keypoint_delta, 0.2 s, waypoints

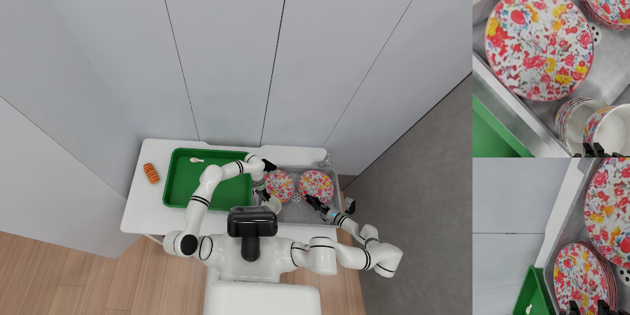R 381 1278 414, -58 44 69, 29 90 -34, 26. L 148 1270 409, 22 95 -20, 69 -30 -66, 4. Camera 1435, 0 89 46, 100 0 0

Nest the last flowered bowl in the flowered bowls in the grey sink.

R500500500499496501501504498 L497529497498503506504500500
